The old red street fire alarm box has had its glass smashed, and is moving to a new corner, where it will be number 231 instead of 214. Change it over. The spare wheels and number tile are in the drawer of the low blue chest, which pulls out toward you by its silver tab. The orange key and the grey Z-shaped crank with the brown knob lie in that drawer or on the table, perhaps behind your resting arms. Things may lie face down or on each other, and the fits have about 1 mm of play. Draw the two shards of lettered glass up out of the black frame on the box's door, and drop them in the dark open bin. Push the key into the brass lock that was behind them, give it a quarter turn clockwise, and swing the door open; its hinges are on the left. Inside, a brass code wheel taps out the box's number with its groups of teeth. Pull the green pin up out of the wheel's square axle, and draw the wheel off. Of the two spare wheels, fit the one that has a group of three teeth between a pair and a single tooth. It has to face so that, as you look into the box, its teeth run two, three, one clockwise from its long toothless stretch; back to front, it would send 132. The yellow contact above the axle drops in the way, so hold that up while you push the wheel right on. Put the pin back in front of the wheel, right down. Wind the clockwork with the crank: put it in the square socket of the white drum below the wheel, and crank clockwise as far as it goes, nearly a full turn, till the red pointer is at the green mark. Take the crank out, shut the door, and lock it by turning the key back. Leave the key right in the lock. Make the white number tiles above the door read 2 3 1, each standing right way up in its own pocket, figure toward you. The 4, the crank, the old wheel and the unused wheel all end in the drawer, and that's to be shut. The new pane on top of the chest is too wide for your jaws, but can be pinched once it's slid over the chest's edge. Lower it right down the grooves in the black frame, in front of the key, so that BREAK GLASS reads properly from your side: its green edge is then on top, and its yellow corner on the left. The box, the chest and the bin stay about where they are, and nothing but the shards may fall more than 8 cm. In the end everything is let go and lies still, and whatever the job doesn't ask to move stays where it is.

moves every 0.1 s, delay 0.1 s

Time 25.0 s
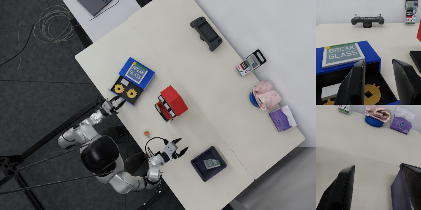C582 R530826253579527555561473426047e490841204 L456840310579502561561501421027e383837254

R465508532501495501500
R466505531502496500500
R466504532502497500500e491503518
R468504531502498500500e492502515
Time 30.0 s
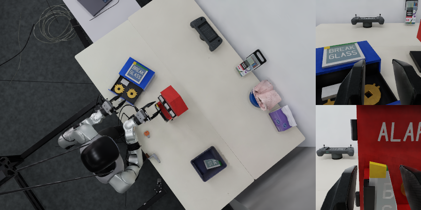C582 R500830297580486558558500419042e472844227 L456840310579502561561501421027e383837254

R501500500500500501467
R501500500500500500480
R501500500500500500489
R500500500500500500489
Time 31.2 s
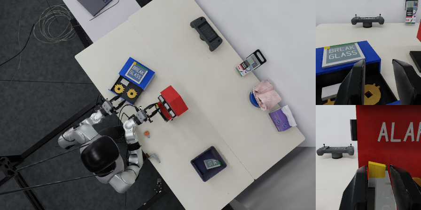C582 R500829297580487558559501419021e472844228 L456840310579502561561501421027e383837254

R500477499
R500477499
R500476499
R500477499
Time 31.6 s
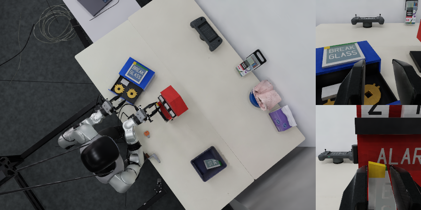C582 R500820297580486558559500419021e473842230 L456840310579502561561501421027e383837254

R501478499
R501478499
R501478498
R501487498
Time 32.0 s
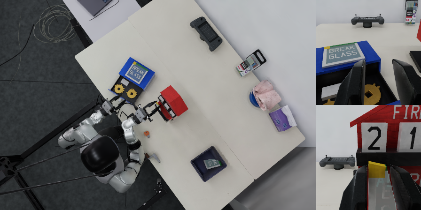C582 R500811297580485558559501419021e474840233 L456840310579502561561501421027e383837254

R501496499
hold
hold
hold
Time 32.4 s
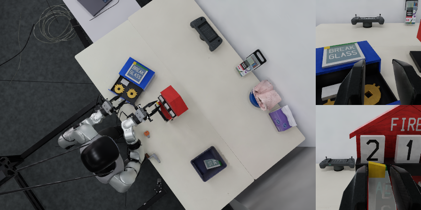C582 R501810297580486558559501419021e475839234 L456840310579502561561501421027e383837254

R507497489499499498490
R513493478499497497490
R519490469499497496490
R519490468499496497490
R518492470499497497490
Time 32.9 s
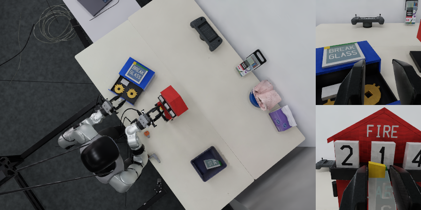C582 R506807289578484560560497420021e479840229 L456840310579502561561501421027e383837254

R520496470
R523499470499500499490
R526500468
R527503470499503501490
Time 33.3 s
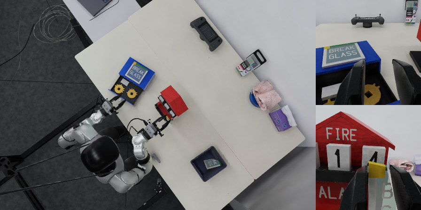C582 R515806277577483562562494421021e484842219 L456840310579502561561501421027e383837254

R529507470499505503490
R530510472499506503490
R532511473500507503490
R533511474501507503490
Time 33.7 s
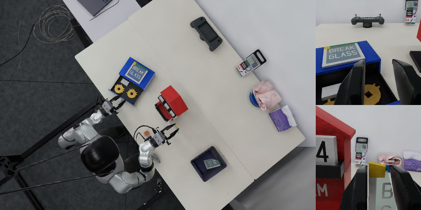C582 R525810267581487557556495418021e486843210 L456840310579502561561501421027e383837254

R533513475500508504490
R534513474500508504490
R534513473501508504490
R535513472501508503490
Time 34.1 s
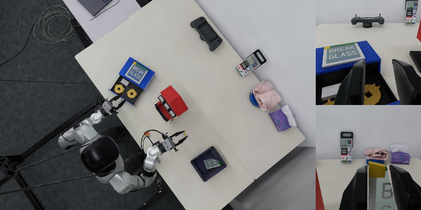C582 R536815259587491549549498413021e485844203 L456840310579502561561501421027e383837254

R534511471501507503490
R533509470501506502490
R533509469501506503490
R532508468500505503490
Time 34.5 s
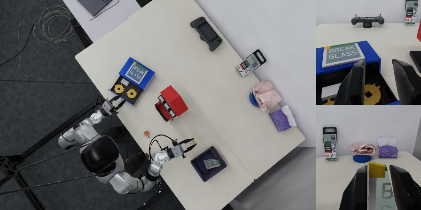C582 R546819251590494544544501410021e485843198 L456840310579502561561501421027e383837254

R531507467499504503490
R530507465499504504490
R529507464498503505490
R528507462497503506490
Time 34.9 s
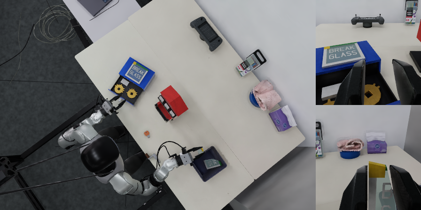C582 R557823239592500540540502408021e487841193 L456840310579502561561501421027e383837254

R524506465497502506490
R521507466496502507490
R519507467495501507490
R514504474496501505490
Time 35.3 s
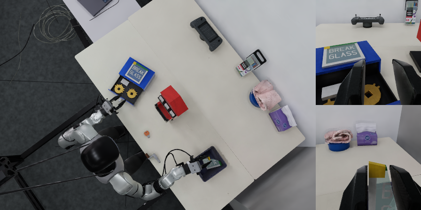C582 R564826229591510539539501408021e488838188 L456840310579502561561501421027e383837254

R508509484498501503490
R504513492
R503514494
R502508495
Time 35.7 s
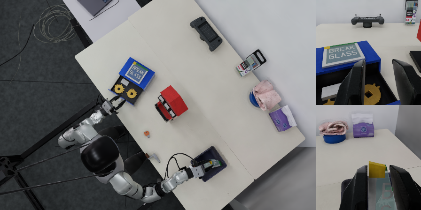C582 R566831227591514540540502408021e488837186 L456840310579502561561501421027e383837254

R502505494499502498490
R502505494499502498490
R502507494
R502506494
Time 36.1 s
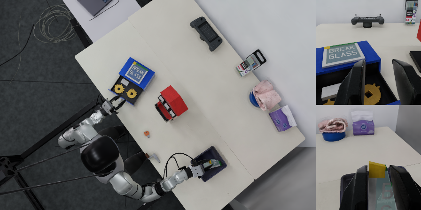C582 R566833227591514539539503408021e487838187 L456840310579502561561501421027e383837254

R502505494
R502505494
R502503495
R502501495
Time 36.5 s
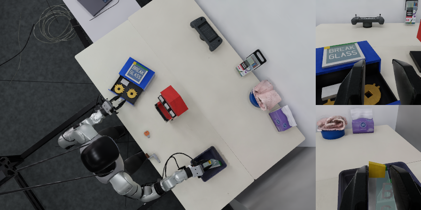C582 R566836227591514539539503408021e486839187 L456840310579502561561501421027e383837254

R502499495
R502498494
R502498494
R502498494
R502498495
